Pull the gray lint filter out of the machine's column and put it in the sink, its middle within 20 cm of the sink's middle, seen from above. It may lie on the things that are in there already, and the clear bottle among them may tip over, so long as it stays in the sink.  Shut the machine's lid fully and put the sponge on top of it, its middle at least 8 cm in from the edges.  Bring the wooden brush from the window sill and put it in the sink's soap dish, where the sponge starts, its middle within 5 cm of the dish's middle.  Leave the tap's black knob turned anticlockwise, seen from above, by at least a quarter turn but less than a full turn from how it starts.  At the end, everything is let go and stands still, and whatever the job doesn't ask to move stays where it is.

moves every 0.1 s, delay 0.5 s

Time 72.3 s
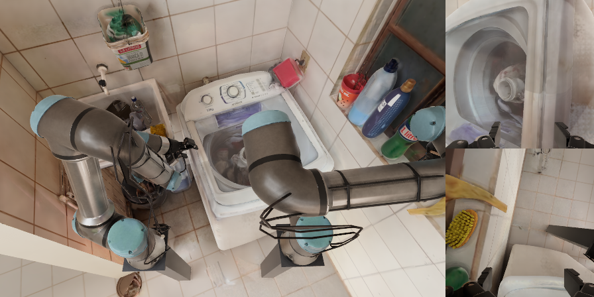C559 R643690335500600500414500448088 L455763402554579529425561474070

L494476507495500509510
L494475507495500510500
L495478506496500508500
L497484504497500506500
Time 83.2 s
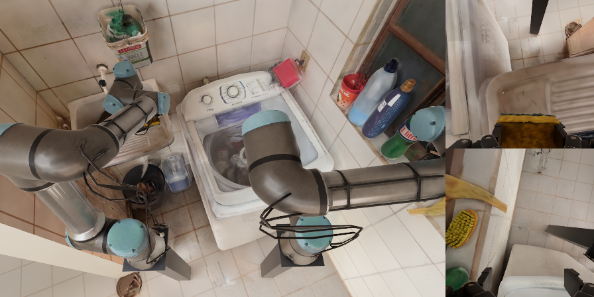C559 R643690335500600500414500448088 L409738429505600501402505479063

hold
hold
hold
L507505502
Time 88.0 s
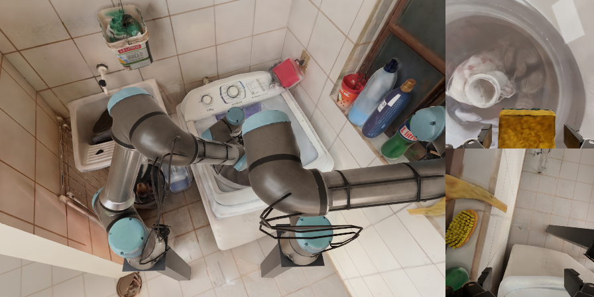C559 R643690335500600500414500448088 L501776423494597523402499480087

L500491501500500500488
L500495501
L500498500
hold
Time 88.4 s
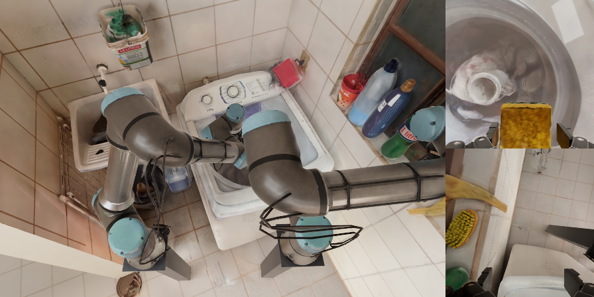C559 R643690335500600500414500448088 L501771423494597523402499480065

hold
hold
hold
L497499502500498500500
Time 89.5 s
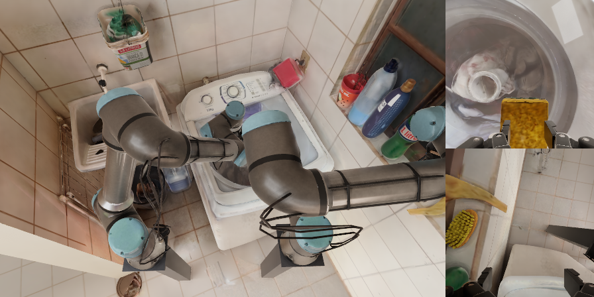C559 R643690335500600500414500448088 L500768424494597522403499478045

L399460526496451489500
L386455522495445488500
L407463516496455490500
L391457511495447489500
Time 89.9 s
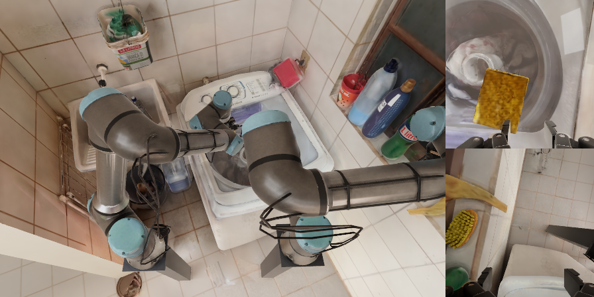C559 R643690335500600500414500448088 L485762430494598518412504453045

L378451503495440488500
L401460500496451490500
L387454493495444489500
L380449483495439487500
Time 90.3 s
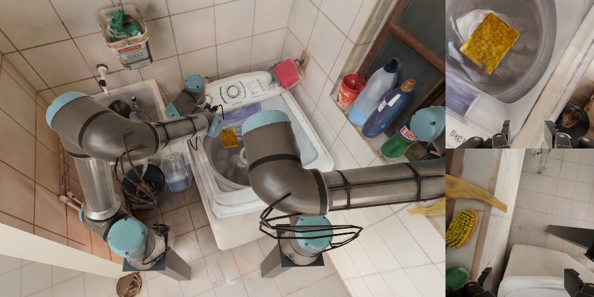C559 R643690335500600500414500448088 L460752437497599513439508421045

L403459484496451490500
L394454475496445488500
L392451466496442488500
L386447457495437486500
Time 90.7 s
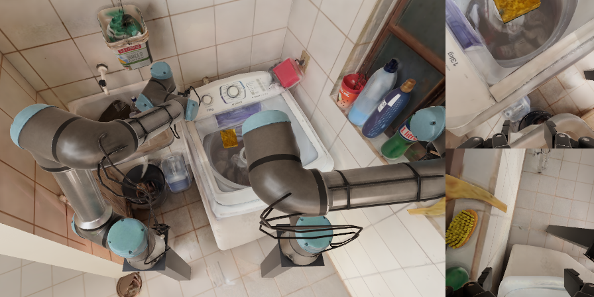C559 R643690335500600500414500448088 L434742438501600509480509402045

L410458463496450489500
L414458458496450489500
L421459455496452489500
L425460452496452489500
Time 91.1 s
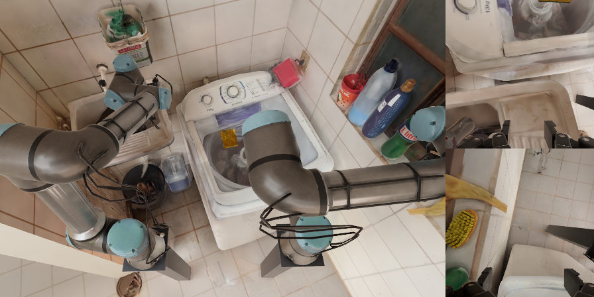C559 R643690335500600500414500448088 L409731434507599507526505403045

L432462452497455490500
L444468457497462491500
L459476467498472493500
L474485478499482495500
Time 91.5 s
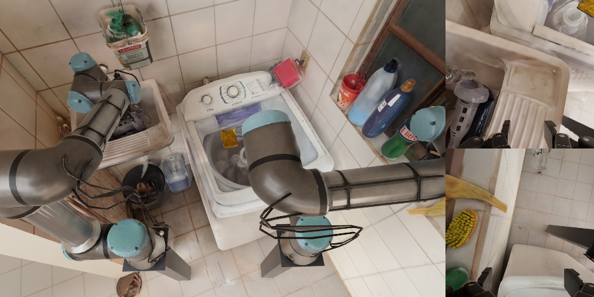C559 R643690335500600500414500448088 L385720424514599509566498425045

L485491487499489497500
L493496493500494499500
L496498497500497500500
L498499499
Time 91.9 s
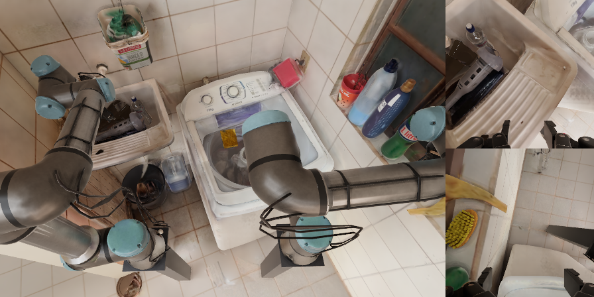C559 R643690335500600500414500448088 L368711413518598512588489454045

hold
hold
hold
hold
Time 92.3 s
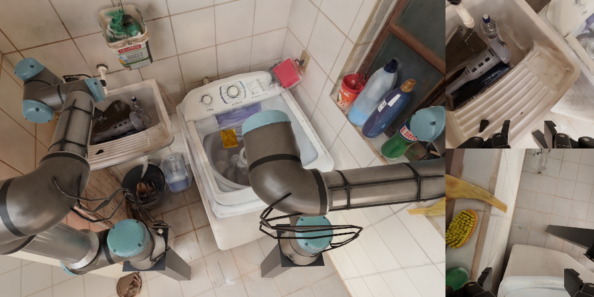C559 R643690335500600500414500448088 L364708409519597514593486465045

L499499505499499500500
L496495517497495500500
L492489536495490501500
L489483558493484503500
L486479578491478505500
L485478594489473507500
L486480603489470508500
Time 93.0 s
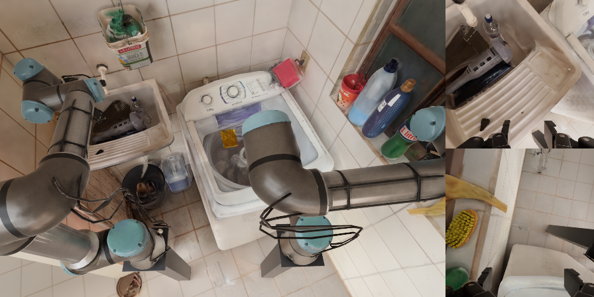C559 R643690335500600500414500448088 L363707409519597514593487467045

L489484606489469509500
L492489602490469509500
L495494593492471509500
L498498578494475508500
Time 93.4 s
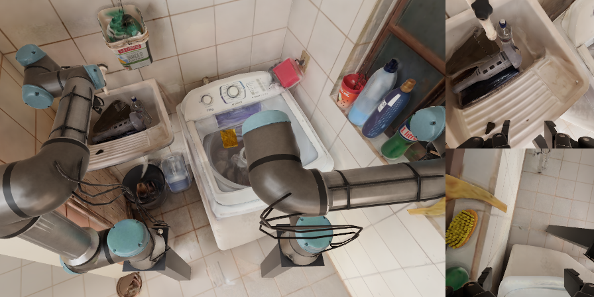C559 R643690335500600500414500448088 L360704420516598511597487479045

L500500558496482506500
L501501538497488504500
L502501522498493502500
L502501511499497501500
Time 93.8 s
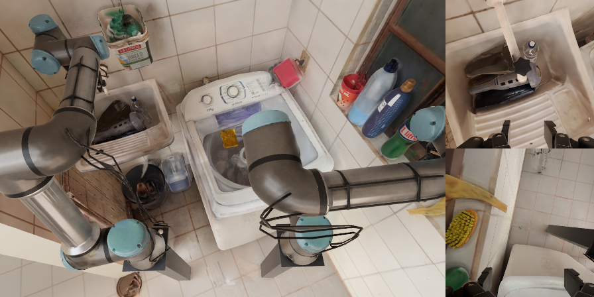C559 R643690335500600500414500448088 L356700445507600504600493505045

L502501506
L502500503
L502500502
hold
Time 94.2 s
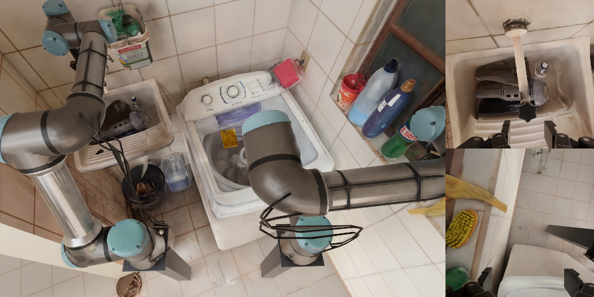C559 R643690335500600500414500448088 L355699460501600501598499522045

hold
hold
hold
hold
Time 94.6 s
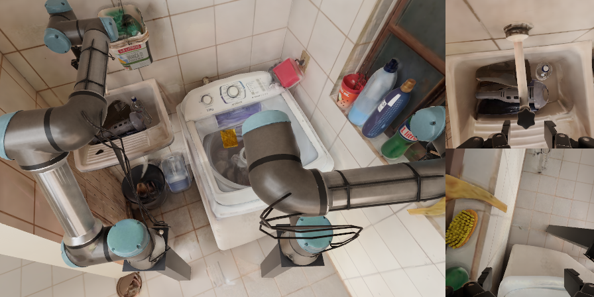C559 R643690335500600500414500448088 L355699462500600500597500524045

hold
L499506500
L498512501
L498515501
L498519501
L498522501
L498519500
L498516500
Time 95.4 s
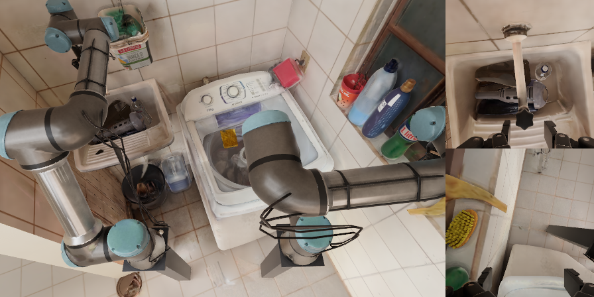C559 R643690335500600500414500448088 L356699463500600500597500524045

L498514500
L499510500500499500460
L499508500500499500460
L499505499500499500460
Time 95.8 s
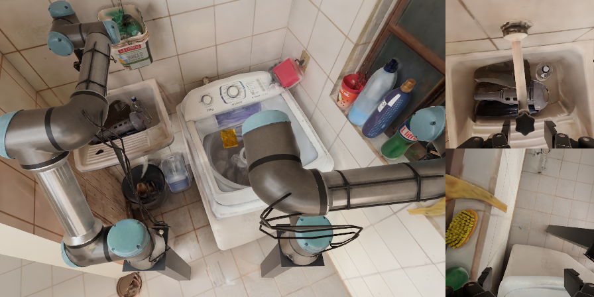C559 R643690335500600500414500448088 L356703463500600500597500524045

L499504499
L499503499500500500468
L500503500500500500472
L500503500499492500472
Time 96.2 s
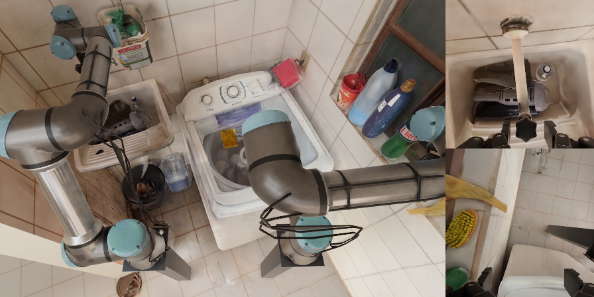C559 R643690335500600500414500448088 L355707463500600500597500524045

L500503500499484500472
L500503500499468500490
L500503500499455500490
L500503500500441500490
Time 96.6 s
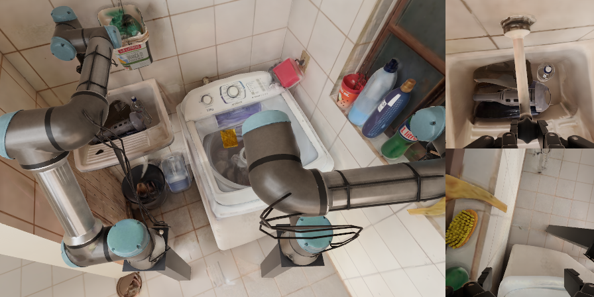C559 R643690335500600500414500448088 L355707463500600501597500524028

L500503500500431500490
L501503500500424500490
L501503500500420500490
L501503500500418500490
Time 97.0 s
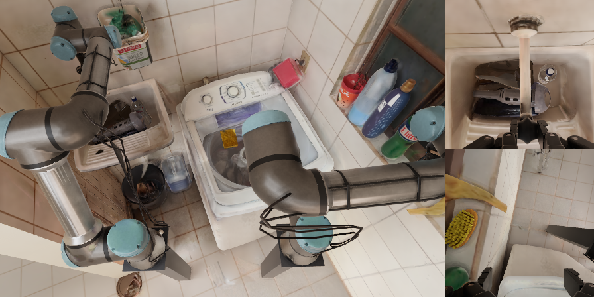C559 R643690335500600500414500448088 L355707463500600500593500536028

L501503500500418500490
L501503501500421500490
L501503501500425499490
L501503501500437499490
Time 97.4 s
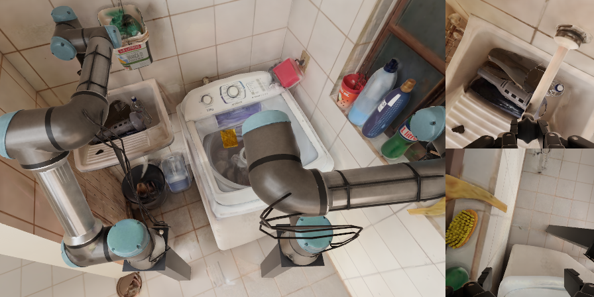C559 R643690335500600500414500448088 L355707463500600500561500579028

L501503501500447499490
L501503502500464499490
L501503502500477500490
L501502502500488500522
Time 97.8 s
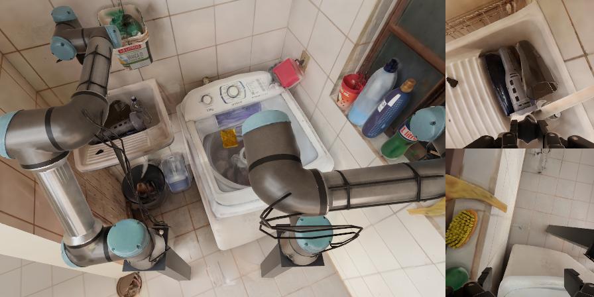C559 R643690335500600500414500448088 L355707462499600500498500600028

L501502502500494500522
L501502502500497500522
L501501502500499500522
L501494501500499500538
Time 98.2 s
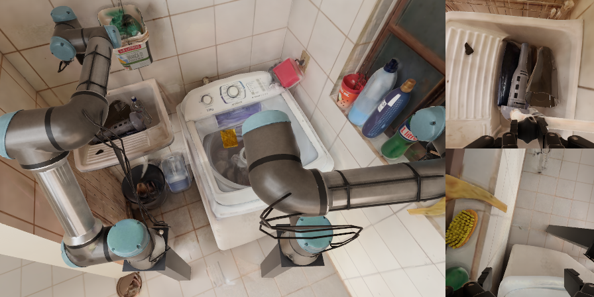C559 R643690335500600500414500448088 L355707462500600500454500589028

L500487501500500500521
L500484500500500500520
L500480500500500500537
L500478500500500500524
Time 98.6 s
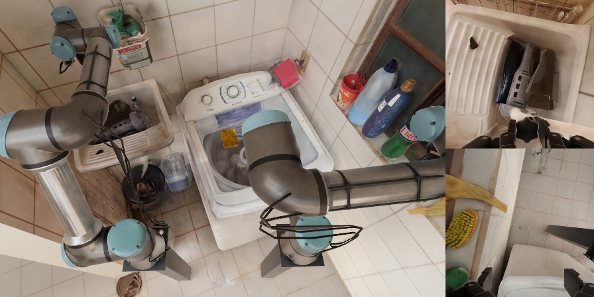C559 R643690335500600500414500448088 L355708463500600500447500585040

L500477500500500500517
L500476500500500500517
L500475500500500500505
L500475500
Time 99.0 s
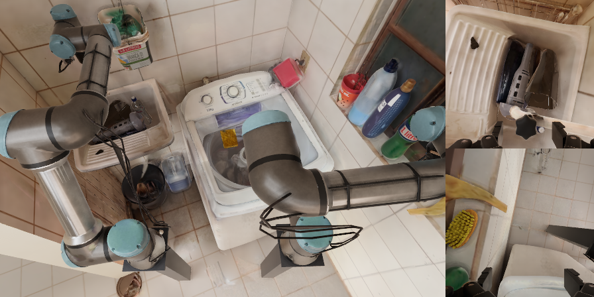C559 R643690335500600500414500448088 L355705463500600500447500585066

L500480500
L500486500
L500492500
L500496500
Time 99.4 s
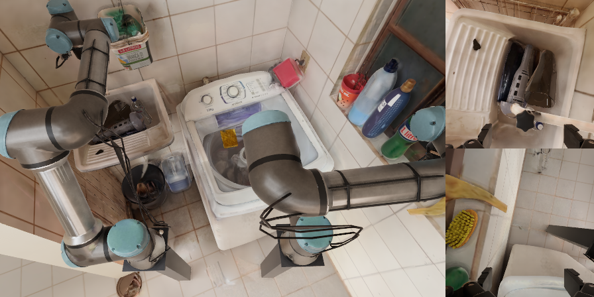C559 R643690335500600500414500448088 L355700463500600500447500585087

hold
hold
hold
hold
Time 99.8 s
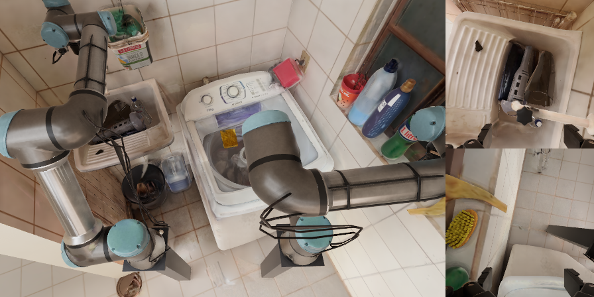C559 R643690335500600500414500448088 L355695463500600500447500585087

hold
R506503501500502500500
R523513504500506499500
R546529509500513498500
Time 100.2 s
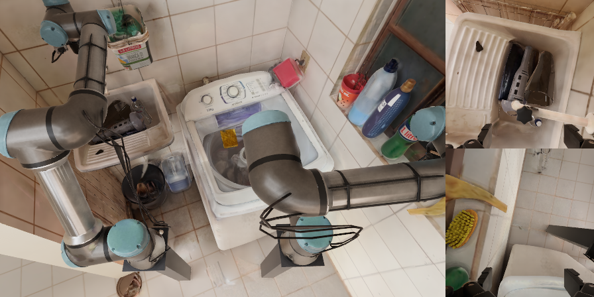C559 R643690335500600500414500448088 L355694463500600500447500585087

R570548515500520497500
R588567520501527496500
R598584525501532495500
R577570521501526496500
R574577523501526496500
R565578523502525496500
R558577523502524496500
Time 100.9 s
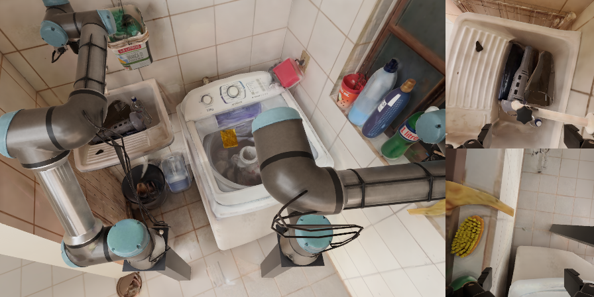C559 R653696337502600500410501457088 L355694463500600500447500585087

R546565519502520497500
R530546513501514498500
R518528508501508499500
R509515504500504499500
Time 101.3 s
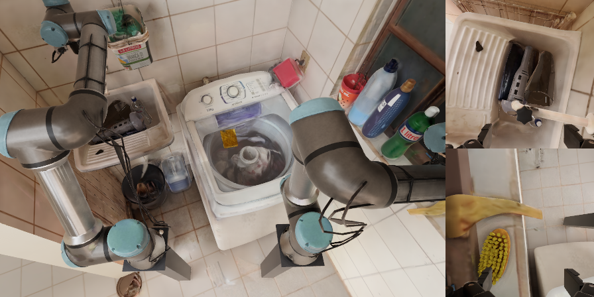C559 R673713343505600500402505479088 L355694463500600500447500585087

R504508502
R501504501
R500503501
hold
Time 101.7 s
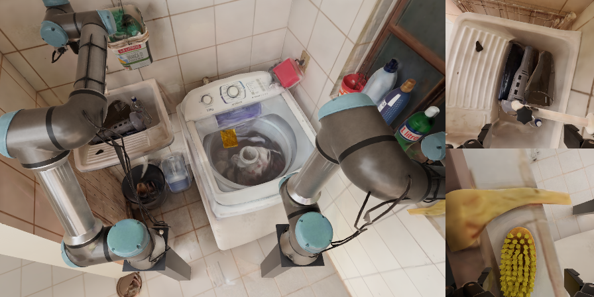C559 R685729348508600500400508496088 L355694463500600500447500585087

hold
hold
hold
hold
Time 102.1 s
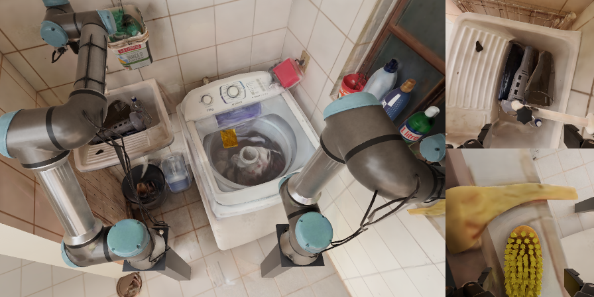C559 R687731349509600500400509498088 L355694463500600500447500585087

hold
R502501494500500500491
R503503489500500500491
R503504487500500500491
R503509489
R502512493
R502515496
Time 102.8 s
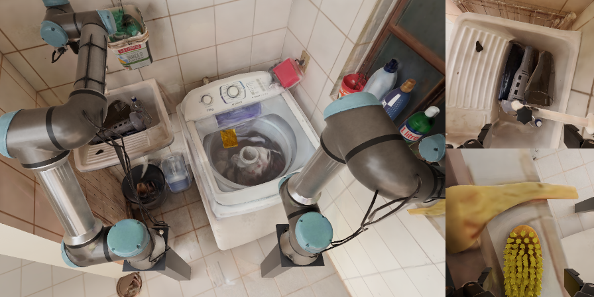C559 R686732349509600500400509498088 L355694463500600500447500585087

R501516498
R501516499
R501515499
R500514499
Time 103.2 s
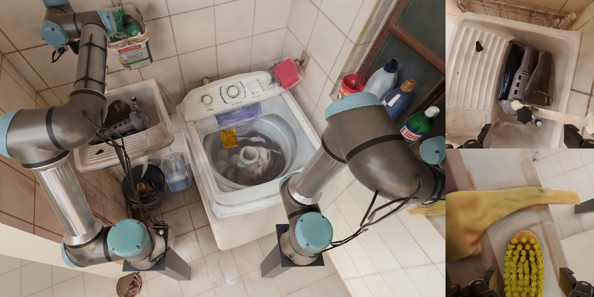C559 R687733346509600500400509498079 L355694463500600500447500585087

R500513499
R500511500
R501510500
R501509500
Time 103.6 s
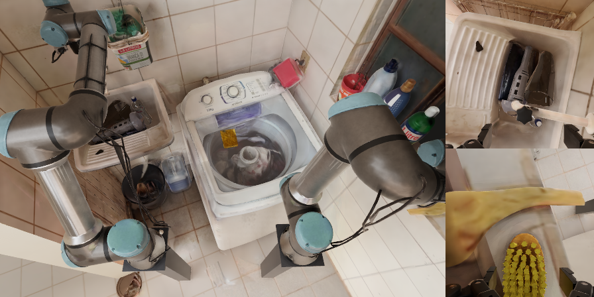C559 R687737346509600500400509498079 L355694463500600500447500585087

R501508500
R500508500
R500507500
R500506500
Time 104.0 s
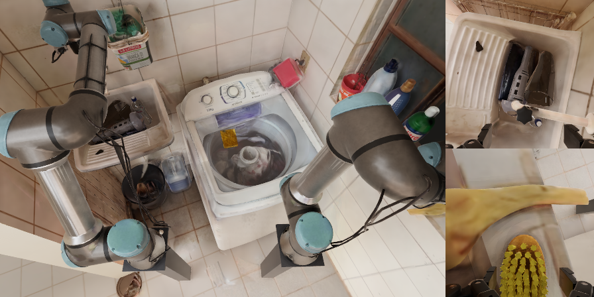C559 R687740346509600500400509498079 L355694463500600500447500585087

R500506500
R501505500
R501505500
R501505500
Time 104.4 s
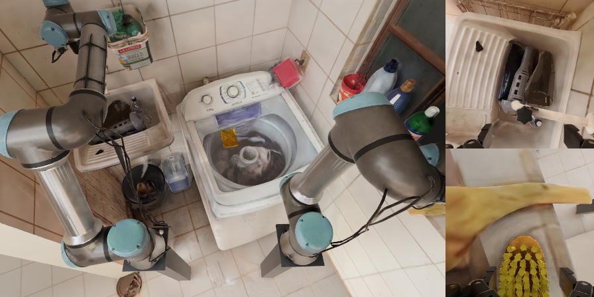C559 R687742346509600500400509498079 L355694463500600500447500585087

R500504500
R500504500
R500504500
R500504500
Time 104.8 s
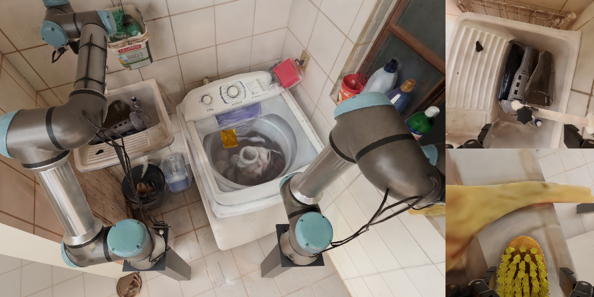C559 R687743346509600500400509498079 L355694463500600500447500585087

R500504500
R501504500
R501504500
R501503500
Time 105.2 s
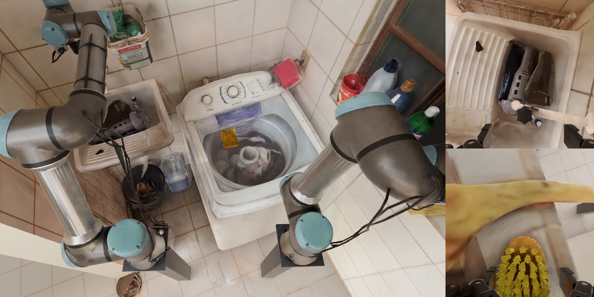C559 R687744346509600500400509498079 L355694463500600500447500585087

R500502500
hold
hold
hold
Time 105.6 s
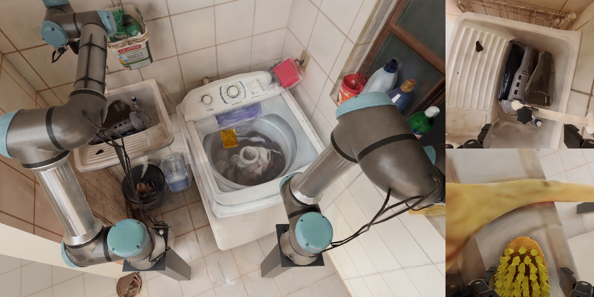C559 R687745346509600500400509498079 L355694463500600500447500585087

R500500500500501500460
R501500500500501500460
R500500500500501500460
hold
R500499500500500500460
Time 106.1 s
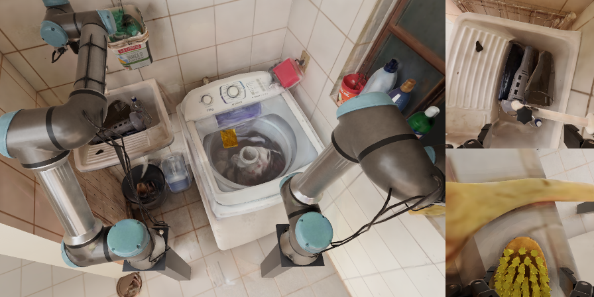C559 R687746346509600500400509498079 L355694463500600500447500585087

R500499500500500500460
R500497500500499500460
R500496500500499500460
R501490500
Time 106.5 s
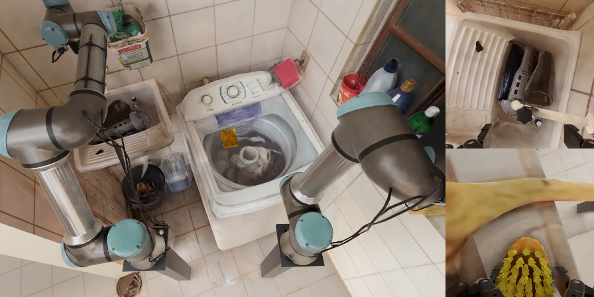C559 R687746346509600500400509499065 L355694463500600500447500585087

R501484500
R501482500
R497480499
R494480497
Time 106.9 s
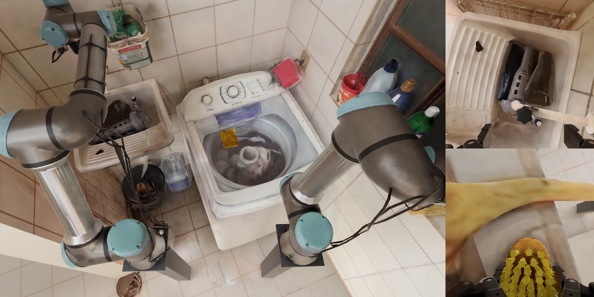C559 R687746346509600500400509499061 L355694463500600500447500585087

R491479496
R489479496
R488479496
R487479496
